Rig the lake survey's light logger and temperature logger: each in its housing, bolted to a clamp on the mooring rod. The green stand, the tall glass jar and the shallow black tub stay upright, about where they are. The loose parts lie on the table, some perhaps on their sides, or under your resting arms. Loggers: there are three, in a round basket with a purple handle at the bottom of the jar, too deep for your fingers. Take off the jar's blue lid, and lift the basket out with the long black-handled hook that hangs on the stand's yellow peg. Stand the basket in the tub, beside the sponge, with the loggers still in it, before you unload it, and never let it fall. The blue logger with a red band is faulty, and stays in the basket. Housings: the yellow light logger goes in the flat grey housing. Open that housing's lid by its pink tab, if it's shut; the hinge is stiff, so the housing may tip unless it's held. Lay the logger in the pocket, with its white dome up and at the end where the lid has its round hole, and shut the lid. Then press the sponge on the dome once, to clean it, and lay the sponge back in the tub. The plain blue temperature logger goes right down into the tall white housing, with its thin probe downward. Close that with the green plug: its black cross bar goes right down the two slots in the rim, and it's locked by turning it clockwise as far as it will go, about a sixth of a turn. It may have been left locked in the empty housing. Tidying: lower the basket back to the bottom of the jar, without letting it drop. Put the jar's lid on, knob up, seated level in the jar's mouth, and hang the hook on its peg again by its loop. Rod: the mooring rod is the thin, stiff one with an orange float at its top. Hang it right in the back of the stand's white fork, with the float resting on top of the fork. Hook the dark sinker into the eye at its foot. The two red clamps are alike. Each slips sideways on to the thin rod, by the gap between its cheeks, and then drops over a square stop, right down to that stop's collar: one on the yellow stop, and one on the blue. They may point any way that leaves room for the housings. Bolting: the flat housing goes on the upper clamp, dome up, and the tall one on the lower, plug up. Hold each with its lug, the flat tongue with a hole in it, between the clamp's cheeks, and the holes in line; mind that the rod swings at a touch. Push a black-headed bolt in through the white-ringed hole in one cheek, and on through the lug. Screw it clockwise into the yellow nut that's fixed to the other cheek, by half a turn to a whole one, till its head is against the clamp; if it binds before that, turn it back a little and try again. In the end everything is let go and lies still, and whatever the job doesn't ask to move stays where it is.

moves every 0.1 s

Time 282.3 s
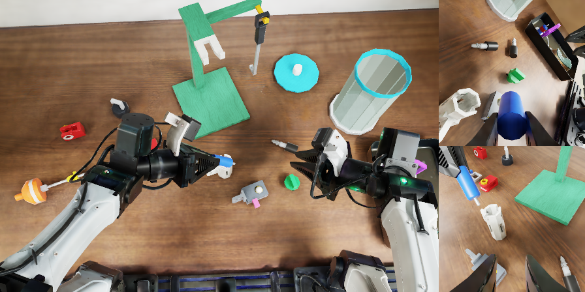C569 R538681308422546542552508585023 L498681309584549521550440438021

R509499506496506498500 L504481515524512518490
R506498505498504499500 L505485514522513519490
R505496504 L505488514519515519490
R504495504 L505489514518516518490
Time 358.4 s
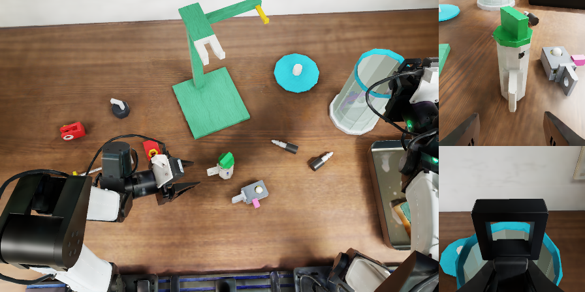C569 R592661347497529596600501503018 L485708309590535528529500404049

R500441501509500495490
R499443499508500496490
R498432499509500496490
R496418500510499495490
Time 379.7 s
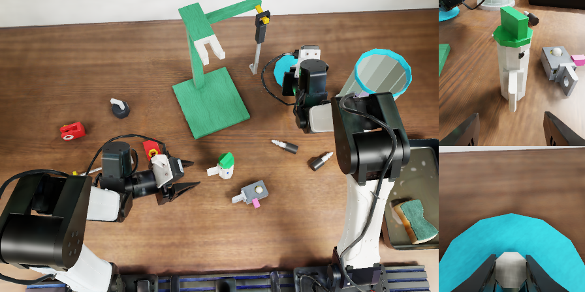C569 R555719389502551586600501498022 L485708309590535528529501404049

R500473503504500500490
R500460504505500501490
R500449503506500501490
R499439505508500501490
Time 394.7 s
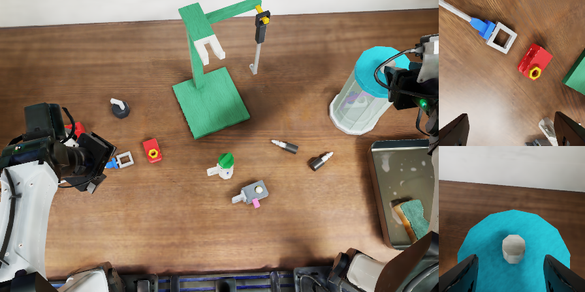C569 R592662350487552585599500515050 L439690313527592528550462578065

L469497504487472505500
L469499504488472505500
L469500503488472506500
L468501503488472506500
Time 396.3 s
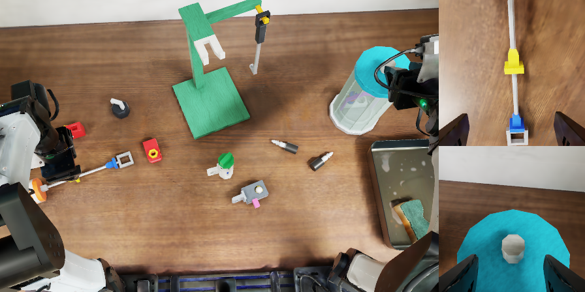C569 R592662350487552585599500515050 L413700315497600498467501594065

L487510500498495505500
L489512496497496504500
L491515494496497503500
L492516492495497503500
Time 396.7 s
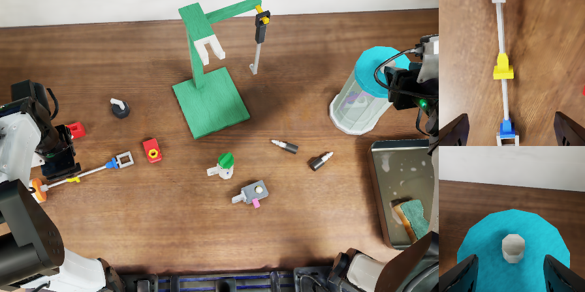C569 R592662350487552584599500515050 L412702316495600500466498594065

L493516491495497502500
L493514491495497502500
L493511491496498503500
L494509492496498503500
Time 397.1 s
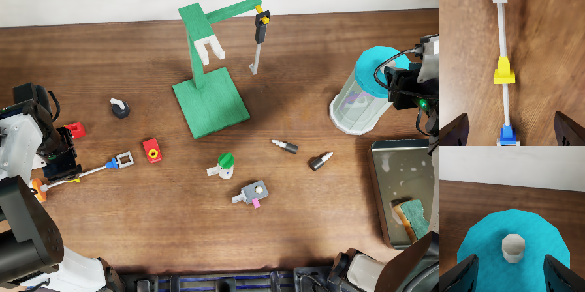C569 R592662350487552584599500515050 L412704316495600500465499594065

L494507492496498503500
L493506493496498503500
L494506493496498502500
L495506494496498502500
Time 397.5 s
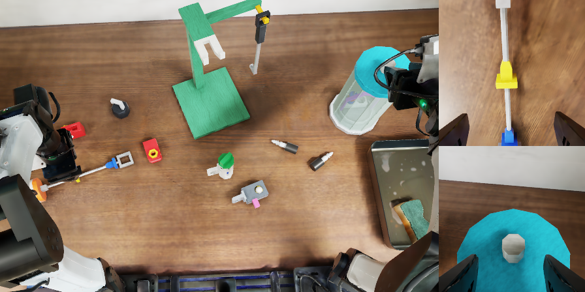C569 R592662350487552584599500515050 L411705315494600498465500594065

L496504495497498501500
L498502497
L499501498
hold
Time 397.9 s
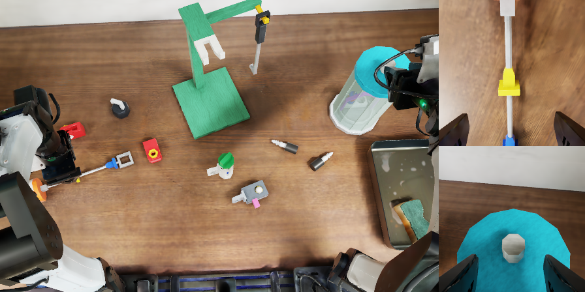C569 R592662350487552584599500515050 L410705314493600496463501593065

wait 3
L502511495499501499500
L503520491498500499500
L504523489497500498500
L501520495
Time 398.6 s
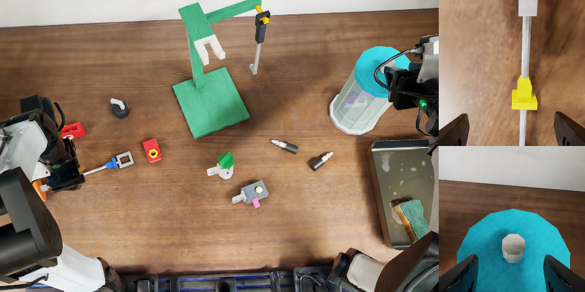C569 R592662350487552584599500515050 L411712311494600493463504593065

L498516502501501500500
L498513504
L499508502
L499506503501501500500
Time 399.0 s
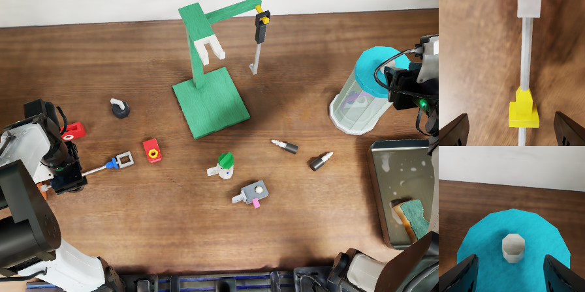C569 R592662350487552584599500515050 L410716312494600494462504593065

L498506504
L498508504502502501500
L499509503
L499508503
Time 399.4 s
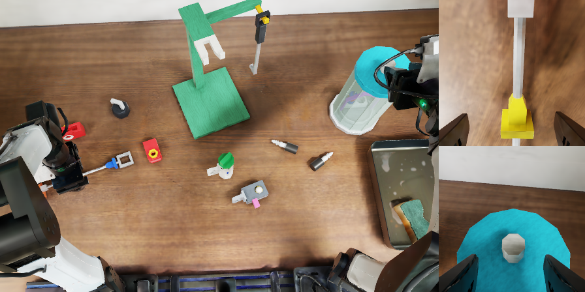C569 R592662350487552584599500515050 L410718313493600495462502592065

L499506503501502500500
L499504502
hold
hold
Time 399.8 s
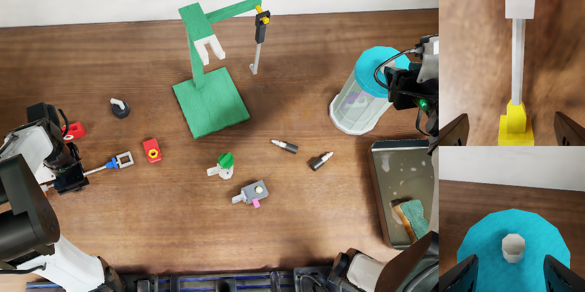C569 R592662350487552584599500515050 L409720313493600496462501592065

hold
L500500502
L500500501501502500460
L500499501501501500460
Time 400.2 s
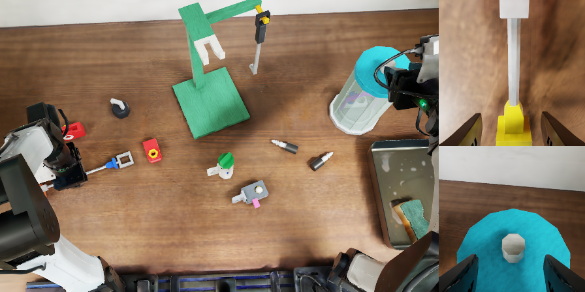C569 R592662350487552584599500515050 L409720313493600496463501593036

L500499500500501500460
L500499501500500500473
L500499501500500500478
L500499501500500500478
L500499501501500500478
L500499502
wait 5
L498491506503500501490
L496484512505500502490
L495476514506500503490
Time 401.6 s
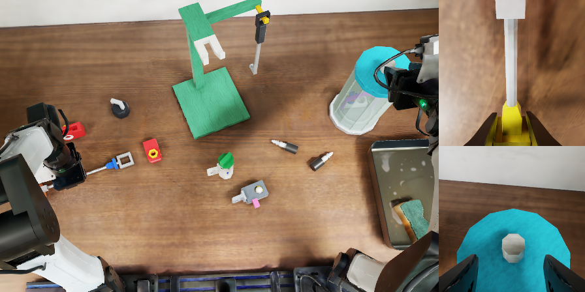C569 R592662350487552584599500515050 L409720313493600497463500593023

L493468517508500503490
L494461515508500503490
L495460512507500503490
L496460510506500502490
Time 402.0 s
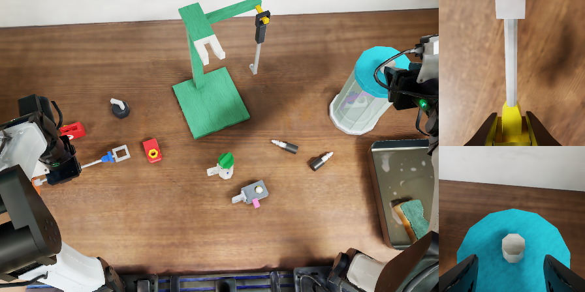C569 R592662350487552584599500515050 L409711315492600500464497593023

L497461509505500502490
L508471504503507504490
L519480499501514506490
L522484499502519509490
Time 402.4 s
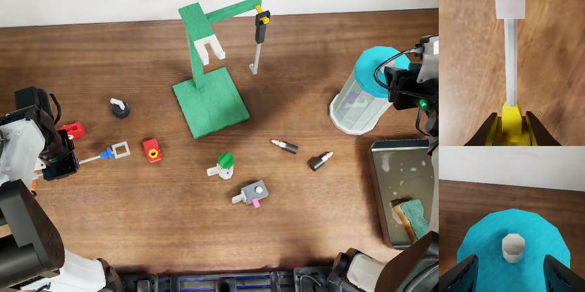C569 R592662350487552584599500515050 L411704315489599502470495595023

L522487499502521511490
L517486500503521513490
L515485503505522514490
L515484503505522514490
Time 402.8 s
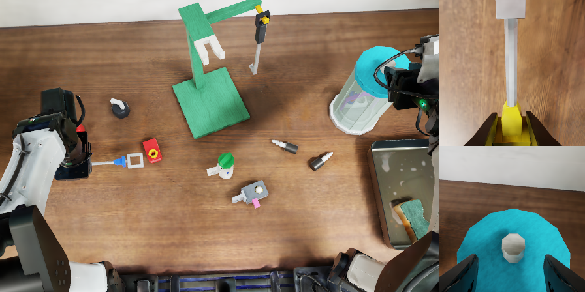C569 R592662350487552584599500515050 L419701316481598509493490599023

L516484503505522514490
L517484503506522515490
L517484503506522515490
L517483502506522515490
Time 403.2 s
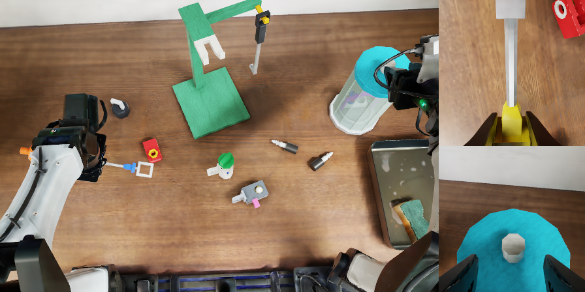C569 R592662350487552584599500515050 L426698317473594521519484597023

L517483503507521515490
L518484503507521515490
L518484503507521515490
L518484502508521516490
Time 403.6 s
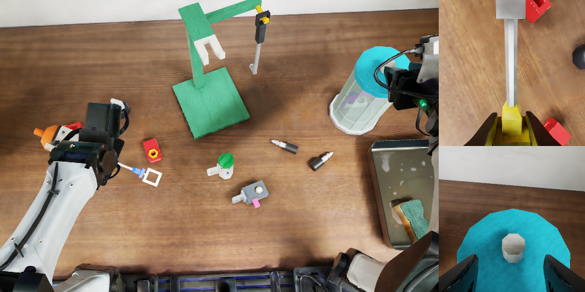C569 R592662350487552584599500515050 L433694318469588536543479588023

L518484502509520516490
L519484502509520516490
L519484502509519516490
L520484502510519516490
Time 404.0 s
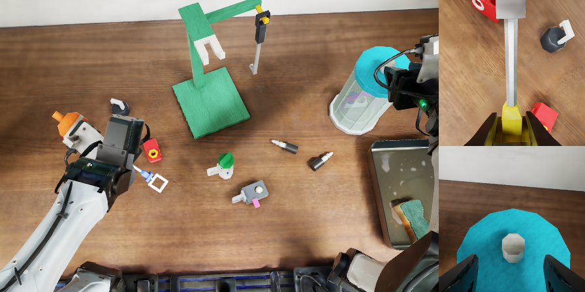C569 R592662350487552584599500515050 L442690319468579552564477574023

L520484503510518516490
L521484502511518517490
L522484502511517517490
L523483501512516517490
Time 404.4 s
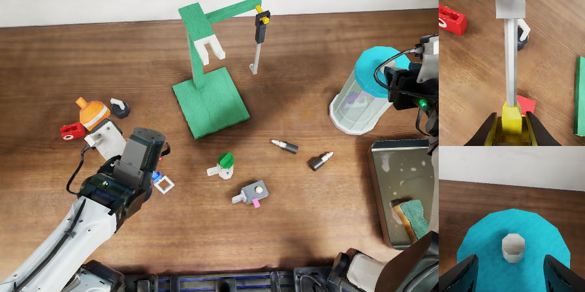C569 R592662350487552584599500515050 L451687321472568568581478555023

L523483502513515517490
L525482502514515517490
L526483502514514518490
L528482502515512518490
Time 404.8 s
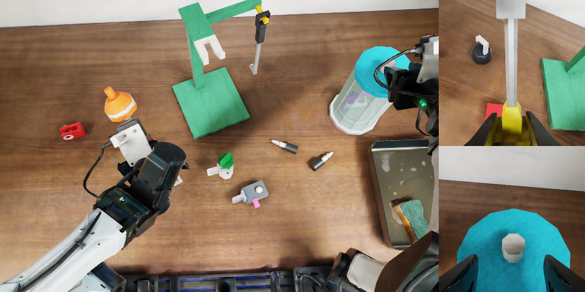C569 R592662350487552584599500515050 L462682323479552583591480535023

L530482502516511518490
L531485503515508519490
L532489502514505520490
L523493501510502518490
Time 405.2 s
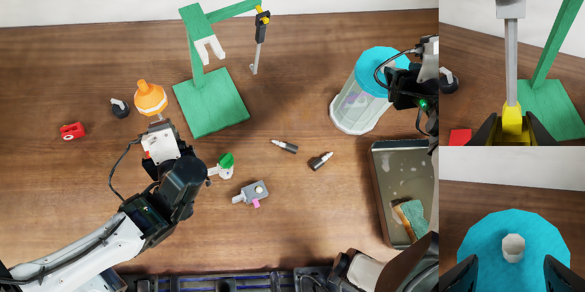C569 R592662350487552584599500515050 L476676325485532594597485521023

L522492501509499517490
L525489503510497515490
L533486505511496514490
L535481508510493513490
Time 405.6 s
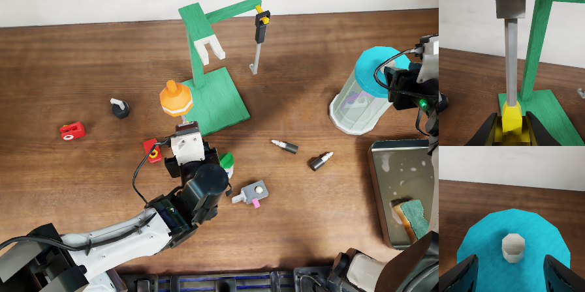C569 R592662350487552584599500515050 L486674327482518597598493519023

L536476510510491511490
L536475510509489510490
L524483505505491508490
L522485505503490508490
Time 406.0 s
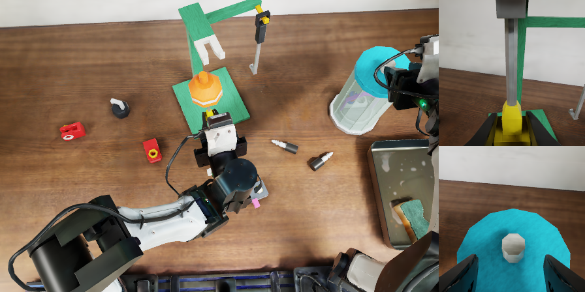C569 R592662350487552584599500515050 L496669331473507596596498527023

L522483507503489505490
L526483508503490504490
L523487505502491504490
L515492501500494504490
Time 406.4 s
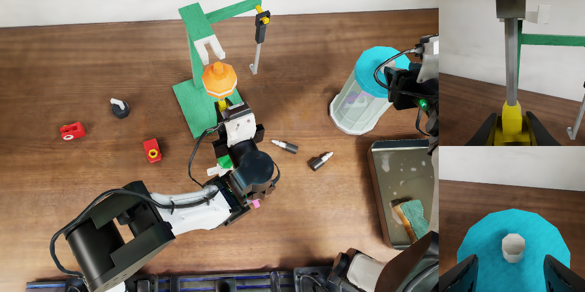C569 R592662350487552584599500515050 L503664334464502593593497536023

L508496504498497505490
L503497506499499503490
L503496509
L502496510
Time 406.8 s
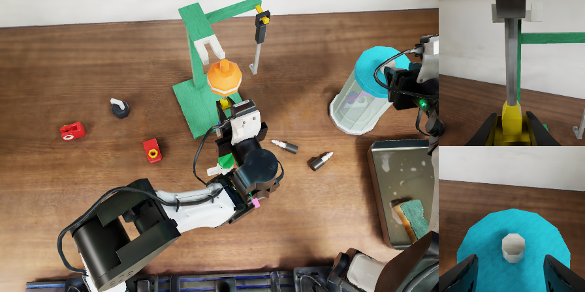C569 R592662350487552584599500515050 L503664335462502592592502538023

L501496511
L502496512
L504496512
L505496512
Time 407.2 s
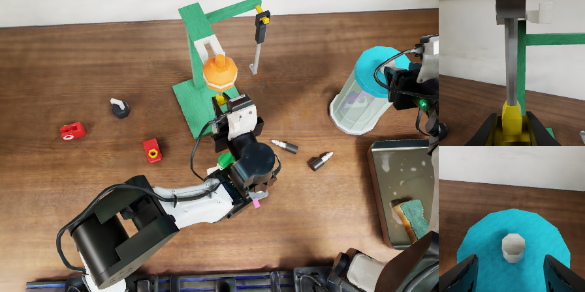C569 R592662350487552584599500515050 L501664337460502592592503540023

L506497509
L507497507501502498490
L508497505501502498490
L507497505502502497490
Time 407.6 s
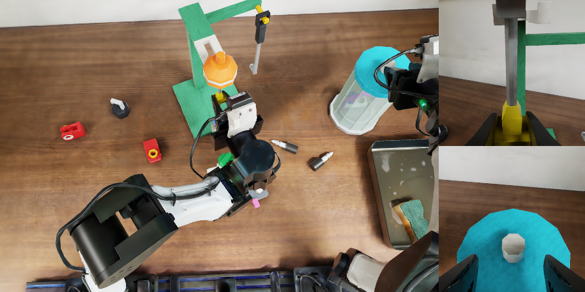C569 R592662350487552584599500515050 L501664338460502592592504540023

L507497505502502497490
L507497505502502497490
L505497504501501498490
L503498502
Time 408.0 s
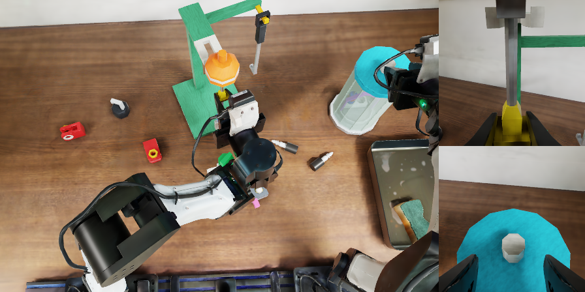C569 R592662350487552584599500515050 L502664339461502592592502539023

L502499501
hold
hold
hold
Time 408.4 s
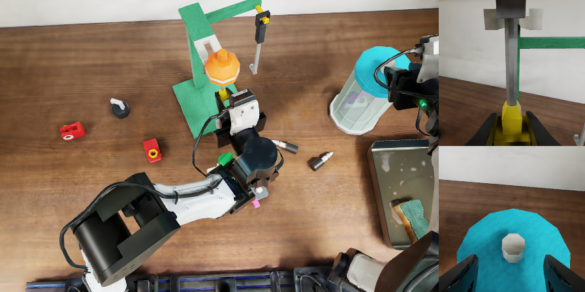C569 R592662350487552584599500515050 L503663339461502592592501539023

hold
L498501505
L495501511
L494502515
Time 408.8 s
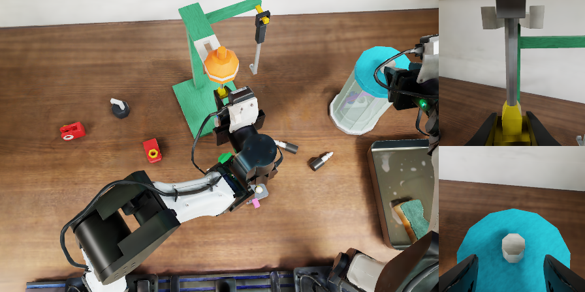C569 R592662350487552584599500515050 L502664341461502592592502539023

L494501516
L498501510
L498500509501502499490
L498500509
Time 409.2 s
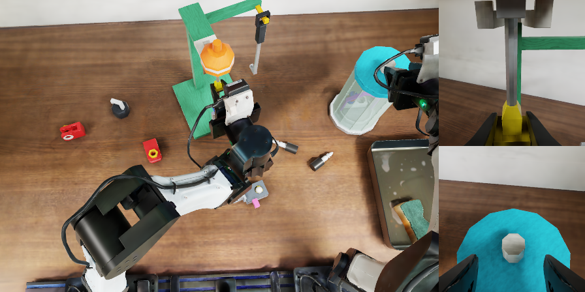C569 R592662350487552584599500515050 L500664345461502592592502539023

L497500510
L499500507
L500499506
L499500506
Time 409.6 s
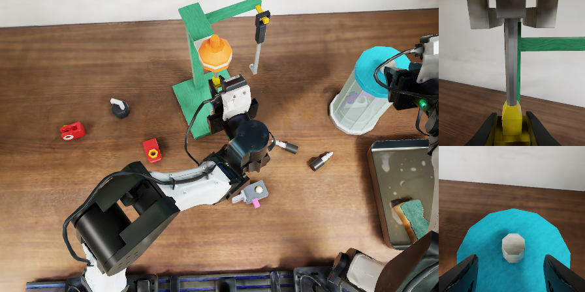C569 R592662350487552584599500515050 L499665347461502592592501539023

L497500508
L497500508
L499500505
L500499502
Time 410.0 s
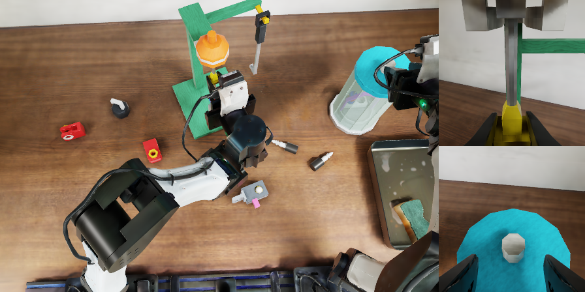C569 R592662350487552584599500515050 L498665350461502592592501539023

L501500501
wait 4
L498500503
L497500506
L496500509
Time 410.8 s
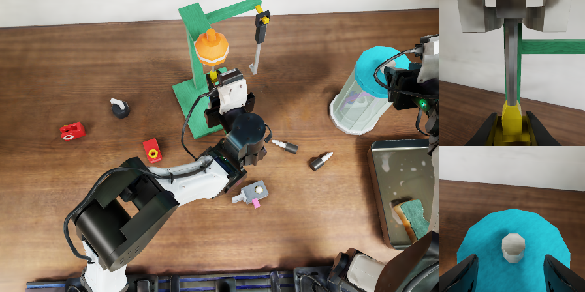C569 R592662350487552584599500515050 L498665351462502592592501538023

L497501510
L496501510
L496501509
L498501506
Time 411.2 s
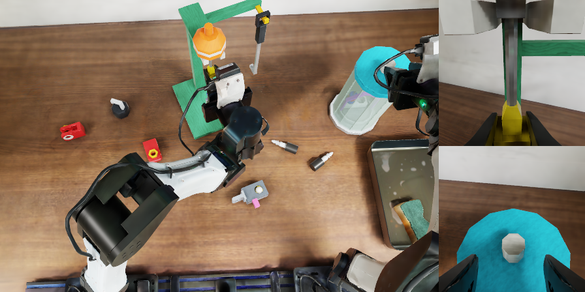C569 R592662350487552584599500515050 L497665354462502592592501538023

L498500506501501500490
L498500506
L498500506
L498499506
